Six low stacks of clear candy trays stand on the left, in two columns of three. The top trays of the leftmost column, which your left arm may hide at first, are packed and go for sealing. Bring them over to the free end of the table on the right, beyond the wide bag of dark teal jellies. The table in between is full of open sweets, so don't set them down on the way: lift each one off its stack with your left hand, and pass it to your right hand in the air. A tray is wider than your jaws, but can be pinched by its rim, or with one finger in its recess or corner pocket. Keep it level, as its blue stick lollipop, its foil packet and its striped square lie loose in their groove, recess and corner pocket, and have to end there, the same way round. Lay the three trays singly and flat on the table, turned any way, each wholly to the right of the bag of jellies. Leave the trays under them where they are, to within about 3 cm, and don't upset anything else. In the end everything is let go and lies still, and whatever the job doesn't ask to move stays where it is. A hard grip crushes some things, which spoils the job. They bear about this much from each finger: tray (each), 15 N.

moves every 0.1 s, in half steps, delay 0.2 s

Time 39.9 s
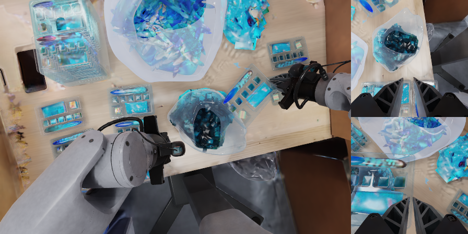C585 R582665287464587534568500573004e661594214 L504650243537593504512499401015e439563181

R633514496502552502500
R628528483500554502500
R614550460500540502500
R605568445500524502500
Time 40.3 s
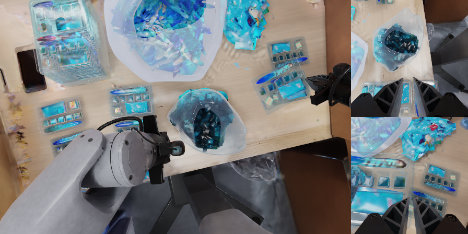C585 R610667288478587545590499545004e666603194 L504650243537593504512499401015e439563181

R587590425496516504500
R576600418496514502500e491488421
R562606411496514502500e490478435
R558610407494512499500
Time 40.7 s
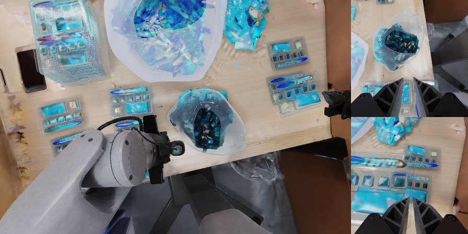C585 R627678280485586549595499531004e666608177 L504649243537593504512499401015e439563181

R550608414494510499500
R543606427496510500500
R526594454496506500500
R514584475
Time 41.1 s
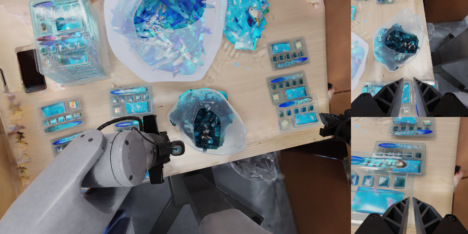C585 R639701263488586550597500523004e664605167 L504649243537593504512499401015e439563181

R502556496
R500538498
R500520502
R502510502
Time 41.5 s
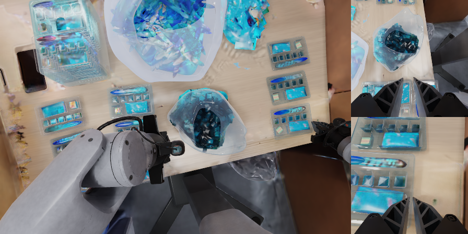C585 R641715258489587549598500521004e665606172 L504649243537593504512499401015e439563181

R500506502
R500506502
R500504500
hold
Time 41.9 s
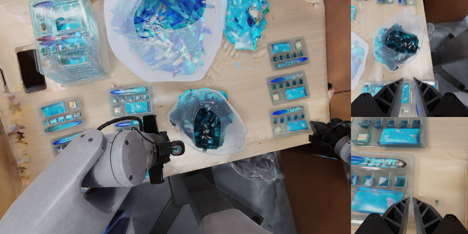C585 R641718259489587549598500521004e665607174 L504649243537593504512499401015e439563181

hold
hold
R500500500500500500512
R500500500500500500512
R503482490500500500508
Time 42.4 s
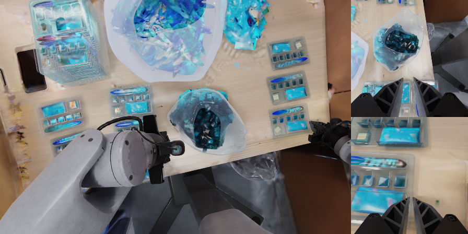C585 R641718259489587549598500521004e665607174 L504649243537593504512499401015e439563181

R506464480
R503434466
R500414456
R496408457
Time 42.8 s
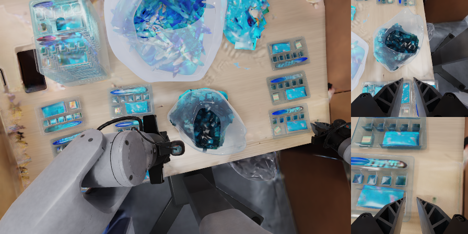C585 R642714257489587549598500522015e665606170 L504649243537593504512499401015e439563181

R493414463
R494436475
R497456484
R499478492
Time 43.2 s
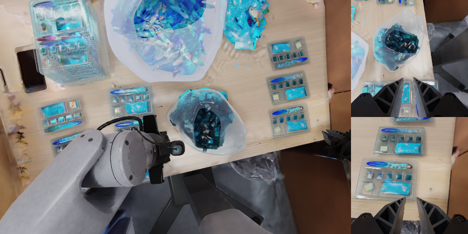C585 R640696250489587549598500522015e660598154 L504649243537593504512499401015e439563181

R498492496
hold
hold
hold
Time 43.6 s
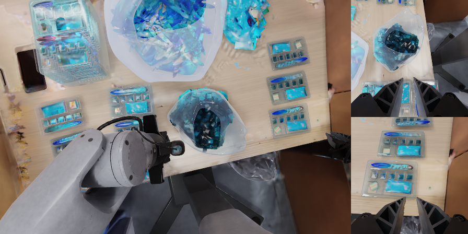C585 R640692248489587549598500521015e658596151 L504649243537593504512499401015e439563181

hold
hold
hold
hold
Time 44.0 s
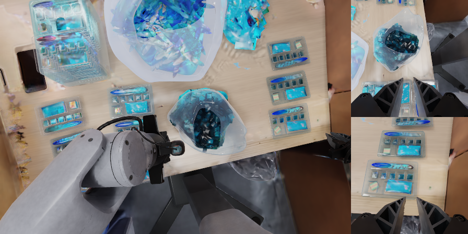C585 R640692248489587549598500521015e657596150 L504649243537593504512499401015e439563181

hold
hold
hold
hold
